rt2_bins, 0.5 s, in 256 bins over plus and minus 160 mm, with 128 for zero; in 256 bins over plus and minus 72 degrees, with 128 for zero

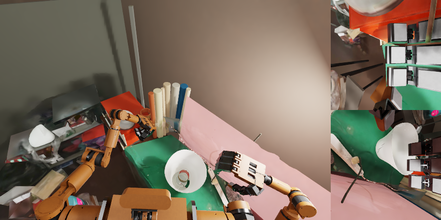R 218 -409 343, 0 11 -99, -96 -28 -3, 61, tips -132 -49 135, -163 -118 131, -140 -147 129, -116 -172 116. L 528 136 186, -59 61 -53, 74 16 -65, 5, tips -135 70 118, -104 76 110, -79 100 109, -57 124 98. Camera -52 -51 1210, 66 0 -75, 3 -100 3

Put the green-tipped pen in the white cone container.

0 128 128 128 128 128 128 120 128 128 128 128 128 128 128 128 128 128 128 128 104 115 130 128 128 128 247 128 128 128 128 128 128 128 128 128 128 128 128
